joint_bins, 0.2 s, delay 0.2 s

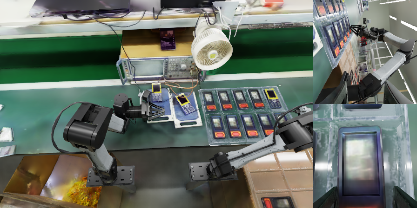R joints -77 129 96 -51 -34 -75, 193 -646 33, 56 4 -83, 1 -100 -4, 58. L joints -17 98 24 67 74 -73, 241 -11 153, -1 -100 -4, -16 -4 99, 39. Camera -129 16 842, 51 -1 -86, -4 -100 -2

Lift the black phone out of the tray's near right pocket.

128 130 125 133 127 129 151 128 128 128 128 128 128 104
